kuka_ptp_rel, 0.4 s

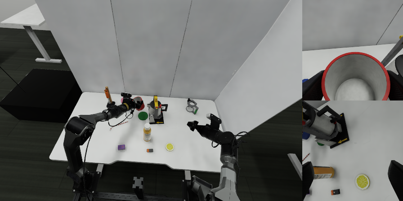R joints -20 60 -46 41 56 -24, 272 -287 261, 64 36 -68, -7 -85 -52, 91. L joints -22 109 -66 25 -16 -39, 489 81 176, 78 -45 -45, -34 -89 29, 72. Camera -116 -43 938, 63 3 -77, 8 -100 3

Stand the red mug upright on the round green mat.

R: PTP_REL {A1 -6.36, A2 -9.57, A3 8.21, A4 -8.71, A5 0.91, A6 -21.82}
R: GRIP(91.9)
L: PTP_REL {A1 -1.64, A2 7.36, A3 -0.23, A4 1.32, A5 -4.74, A6 12.28}
L: GRIP(55.4)
